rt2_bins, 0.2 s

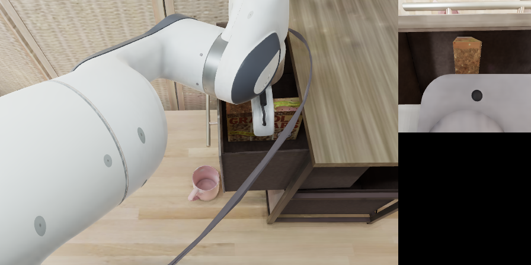R 374 -351 362, 2 -14 -99, 100 0 2, 36. Camera -1 -251 889, 51 5 -86, 2 -100 -4

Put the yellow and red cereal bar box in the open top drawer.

0 128 128 128 128 128 128 94
